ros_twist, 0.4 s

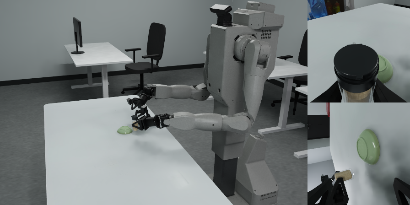R 610 -199 85, 68 57 -46, -36 -29 -89, 85. L 663 -23 88, 68 -68 -27, -70 -71 -1, 38. Base. Camera 1205 1729 894, -33 -88 -34, -93 35 0

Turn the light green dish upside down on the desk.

right_twist: {linear: {x: 0.000, y: 0.000, z: 0.000}, angular: {x: 0.00, y: 0.00, z: 0.00}}
right_gripper: {position: 0.086}
left_twist: {linear: {x: 0.079, y: -0.211, z: 0.002}, angular: {x: -0.02, y: -0.01, z: -0.01}}
left_gripper: {position: 0.027}
cmd_vel: {linear: {x: 0.000, y: 0.000}, angular: {z: 0.000}}
